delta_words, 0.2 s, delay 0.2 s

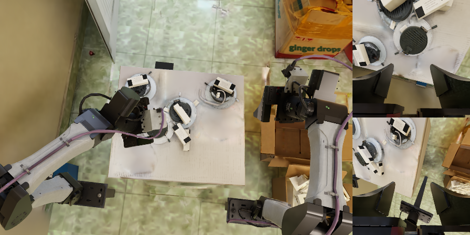R 284 860 240, -33 84 42, 94 32 9, 84. L -116 933 217, 51 84 17, 13 12 -98, 86. Camera 1037, 0 97 25, 100 0 0

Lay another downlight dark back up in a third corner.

R left 7 up 13 near 7 tipaway 2 ccw 2 tipleft 2 close 1 L right 16 down 18 away 3 tipaway 6 cw 8 tipleft 3 open 1
